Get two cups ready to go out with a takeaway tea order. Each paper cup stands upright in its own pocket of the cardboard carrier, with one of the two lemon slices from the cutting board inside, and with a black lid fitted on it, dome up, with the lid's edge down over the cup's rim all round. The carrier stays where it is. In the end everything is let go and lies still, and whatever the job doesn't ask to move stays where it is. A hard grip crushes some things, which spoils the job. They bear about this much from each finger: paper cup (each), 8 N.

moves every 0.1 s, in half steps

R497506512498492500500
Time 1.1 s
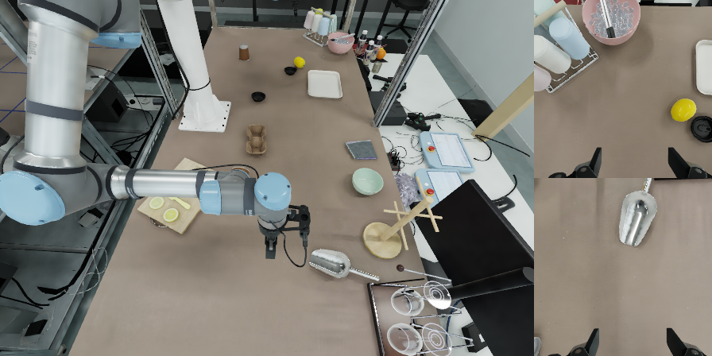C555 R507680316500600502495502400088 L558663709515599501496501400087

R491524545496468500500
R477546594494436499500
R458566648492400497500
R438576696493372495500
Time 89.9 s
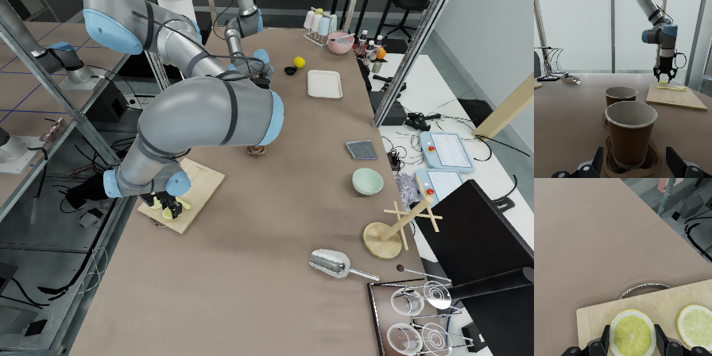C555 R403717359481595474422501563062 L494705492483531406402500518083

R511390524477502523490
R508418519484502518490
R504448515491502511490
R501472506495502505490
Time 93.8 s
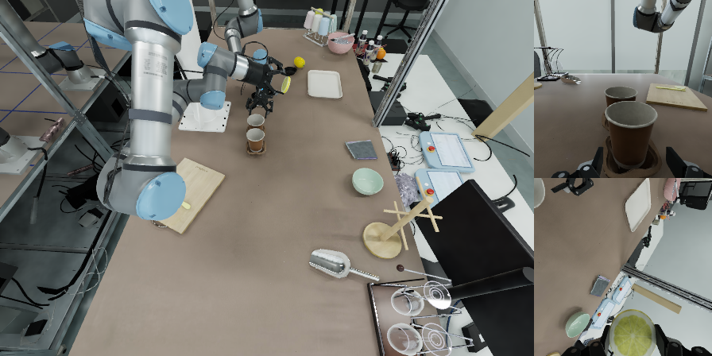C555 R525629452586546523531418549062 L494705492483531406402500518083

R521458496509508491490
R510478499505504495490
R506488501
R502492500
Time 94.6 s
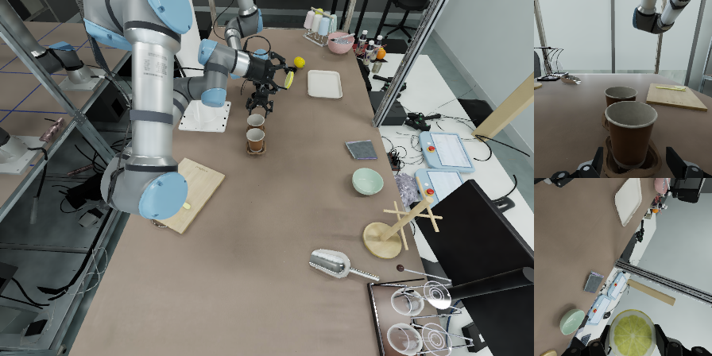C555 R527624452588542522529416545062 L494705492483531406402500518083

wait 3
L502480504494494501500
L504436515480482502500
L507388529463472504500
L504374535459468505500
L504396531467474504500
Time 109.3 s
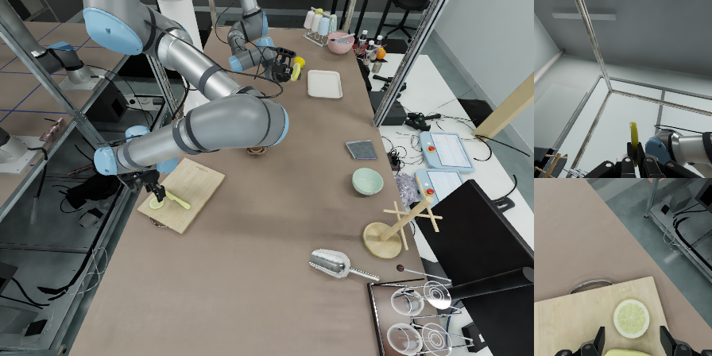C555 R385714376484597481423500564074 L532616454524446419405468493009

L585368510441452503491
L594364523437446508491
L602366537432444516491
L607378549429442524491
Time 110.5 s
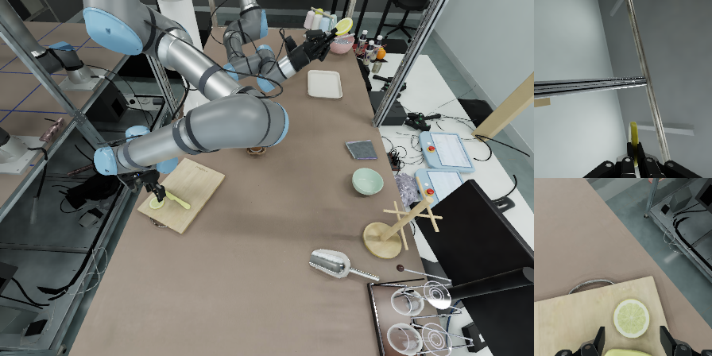C555 R385714376484597481423500564074 L568590469582444508445418484009

L551576458452498579491
L536582436456506577491
L522580418461512572491
L509574406466518566491
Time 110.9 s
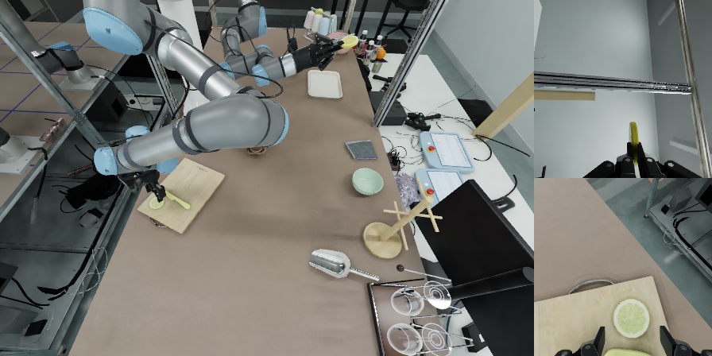C555 R385714376484597481423500564074 L574599464596475515474403501009

L500564401471522559491
L492554402476524551491
L487542408481524542491
L485532422484522532491
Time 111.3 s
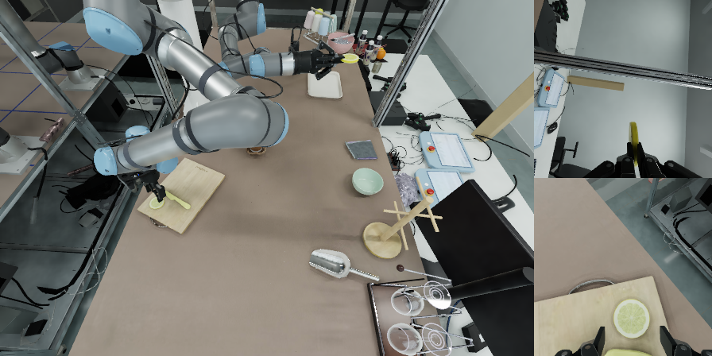C555 R385714376484597481423500564074 L574606453600498508497401513009

L487522440489516523491
L489512458492512515491
L493506475495506509491
L494502485497504506491
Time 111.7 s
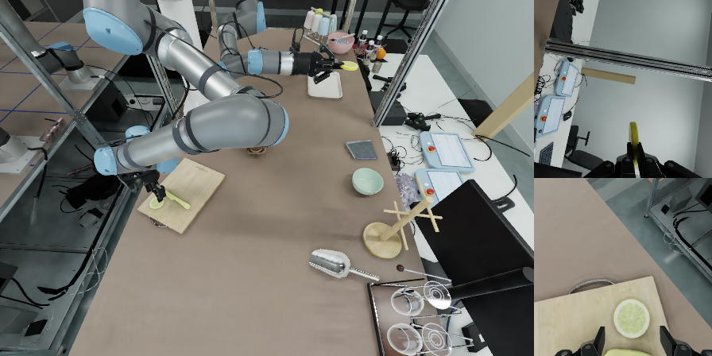C555 R385714376484597481423500564074 L573608448600506503505402517009

L495502491
L497500494
L497500496
L497498496
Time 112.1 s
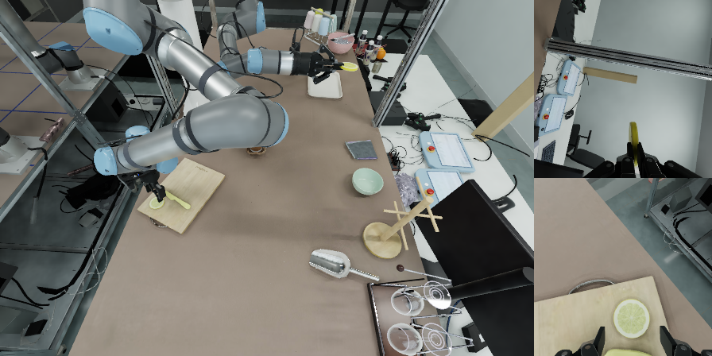C555 R385714376484597481423500564074 L573608447600507502506402517009

hold
hold
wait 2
L500506500
L498518498499502506491
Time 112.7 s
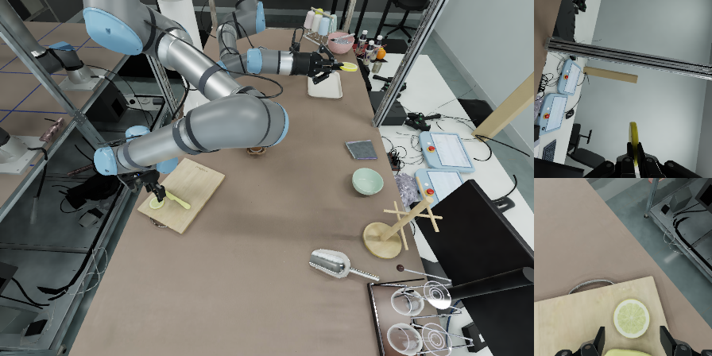C555 R385714376484597481423500564074 L572608446600507502507402517009

L497538492496504514491
L492564487493506523491
L484592482490508535491
L472620481486508547491
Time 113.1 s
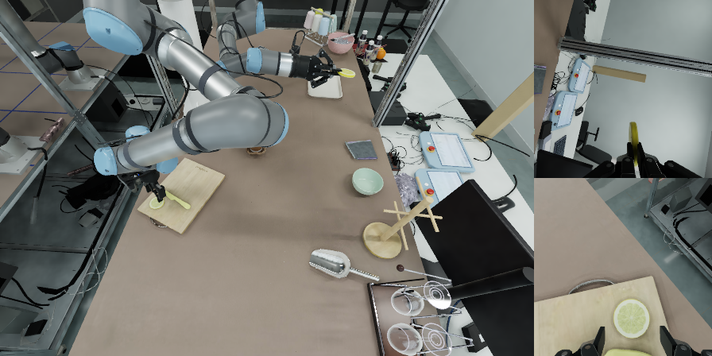C555 R385714376484597481423500564074 L571614445599515499515403519009

L458644479483508556491
L442664481480506566491
L423678487479504574491
L402688492478500580491
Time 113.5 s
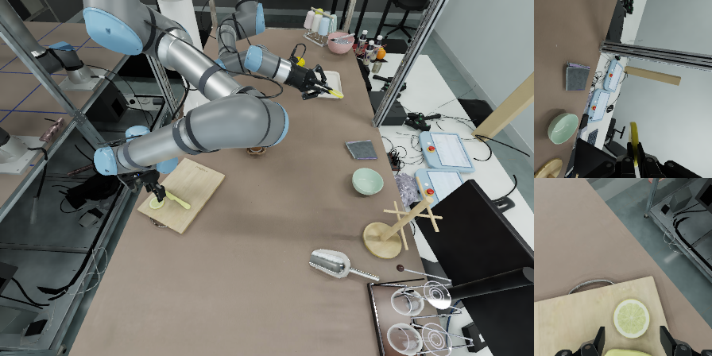C555 R385714376484597481423500564074 L565632442591540494540412526009

L381692502480494586491
L360690509481490590491
L339682519483484595491
L321670529484478597491
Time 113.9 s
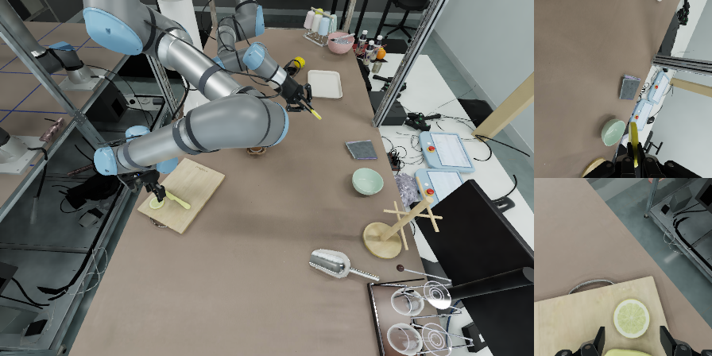C555 R385714376484597481423500564074 L550655442571570492568435534009

L308654535487472595491
L299634542491468594491
L295612546495466590491
L297590548498464586491
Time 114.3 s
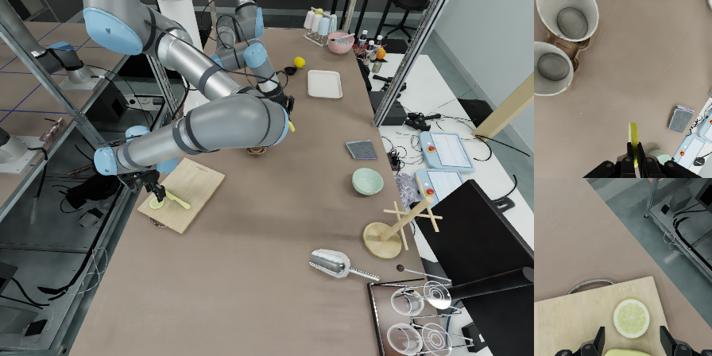C555 R385714376484597481423500564074 L526672446540592494583467546009

L305570549500464581491
L319550547503464575491
L338536543504468565491
L360522538505470555491
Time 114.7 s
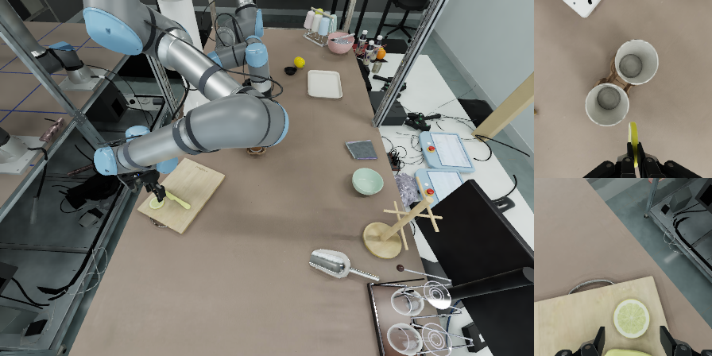C555 R385714376484597481423500564074 L504678451510599498582493557009

L388514531507476545491
L418508524506482533491
L450506516504488521491
L471504511503494512491
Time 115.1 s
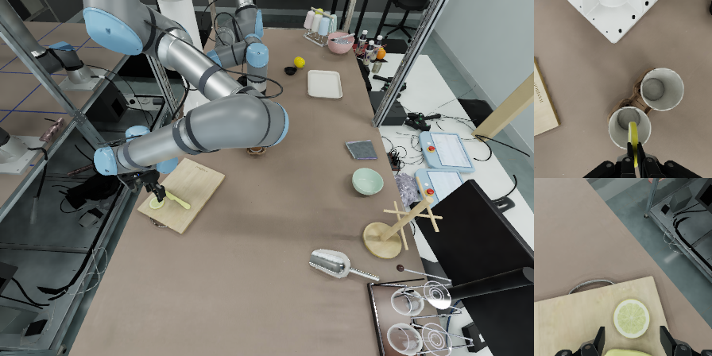C555 R385714376484597481423500564074 L493679453495600500577504564009

L487504508501496506491
L493504507
L497504506
L499504506
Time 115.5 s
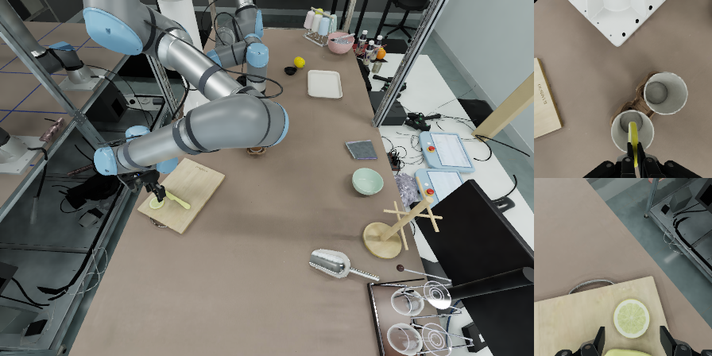C555 R385714376484597481423500564074 L492679454493600500576505565009

L502504504
L502502504
hold
hold
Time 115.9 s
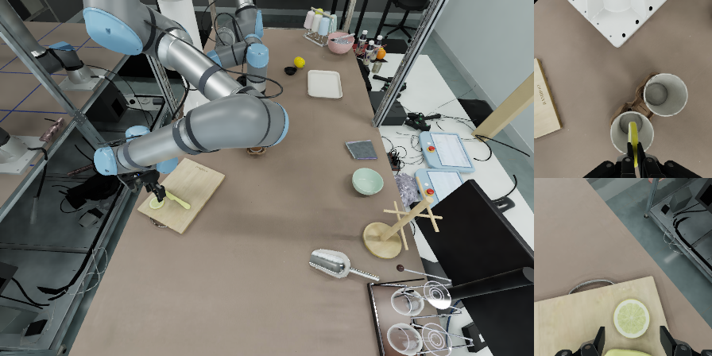C555 R385714376484597481423500564074 L491680454493600501576505565009

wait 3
L502526496
L505584493
L505644493
L502662496
L498632498
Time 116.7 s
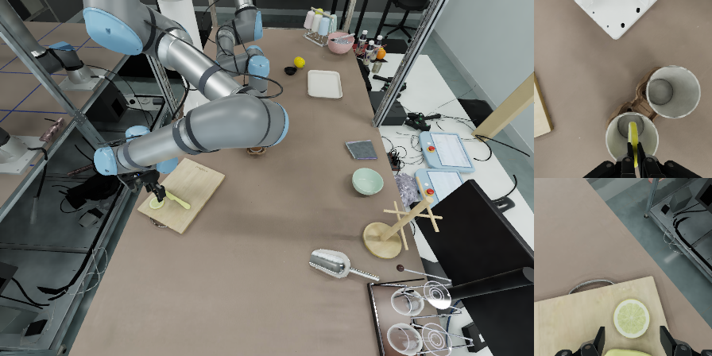C555 R385714376484597481423500564074 L493692454493600501576505565009

L496590502
L496552502
L496526502
L496514500
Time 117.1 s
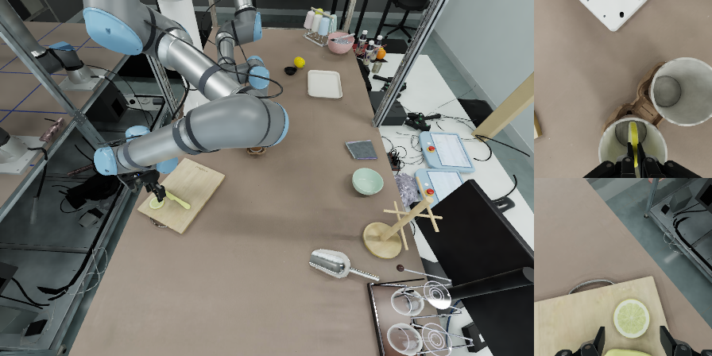C555 R385714376484597481423500564074 L493700454493600501576505565009

L496508500
L496504500
L496502500
hold
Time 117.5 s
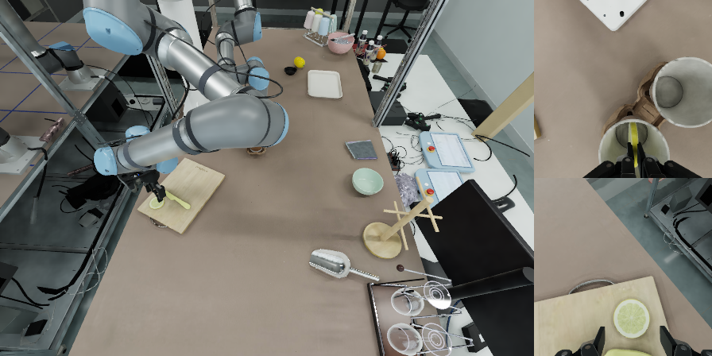C555 R385714376484597481423500564074 L492701454493600501576505565009

hold
hold
hold
L502498500500500500526
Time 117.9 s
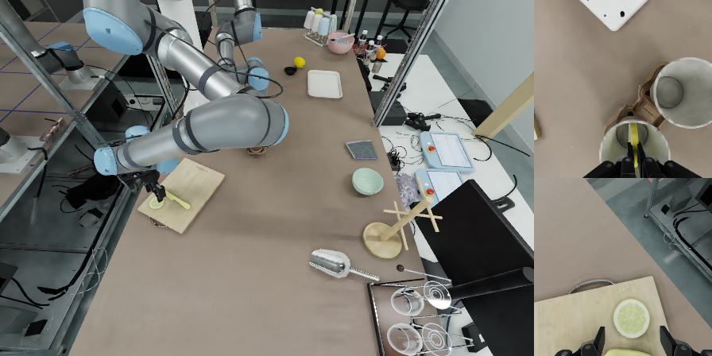C555 R385714376484597481423500564074 L492701454493600501576505565009

L502498500500500500526
L502498500500500500526
L502498500500500500526
L502498500500500500515
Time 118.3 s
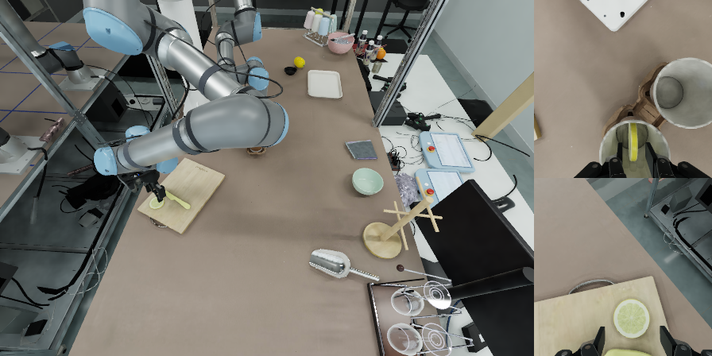C555 R385714376484597481423500564074 L492701454493600501576505565035

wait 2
L502468498
L502410498
L500382500
L500392498
